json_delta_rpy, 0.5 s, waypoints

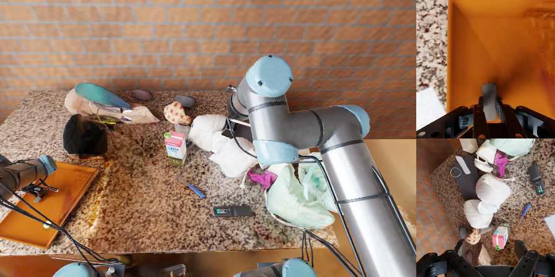R 407 -134 527, 52 12 -85, -81 37 -45, 87. L 381 750 29, 1 0 -100, -24 -97 0, 25. Camera -75 -48 998, 64 -2 -77, -2 -100 2

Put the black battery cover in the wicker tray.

{"right": {"position": {"x": -0.4, "y": -0.2, "z": 0.6}, "rotation": {"roll": 0.1, "pitch": 0.1, "yaw": -0.2}, "grip": 1.00}, "left": {"position": {"x": -0.5, "y": -0.4, "z": -7.8}, "rotation": {"roll": -0.1, "pitch": 0.2, "yaw": 0.2}, "grip": 0.45}}
